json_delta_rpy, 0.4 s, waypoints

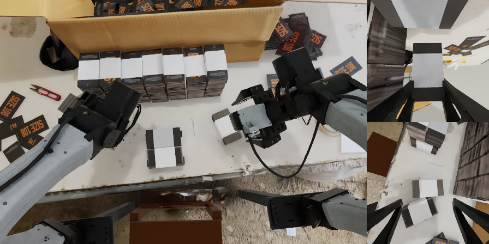R 240 -159 89, 1 52 -86, 95 26 16, 97. L 313 259 119, 53 62 -58, -77 64 -1, 46. Camera 115 10 707, 22 -2 -97, -11 -99 0

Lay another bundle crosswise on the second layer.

{"right": {"position": {"x": -0.7, "y": -0.2, "z": -1.3}, "rotation": {"roll": -0.1, "pitch": 0.1, "yaw": 0.0}, "grip": 1.00}, "left": {"position": {"x": -42.4, "y": -26.7, "z": 47.0}, "rotation": {"roll": -4.0, "pitch": -2.9, "yaw": 3.1}, "grip": 0.34}}
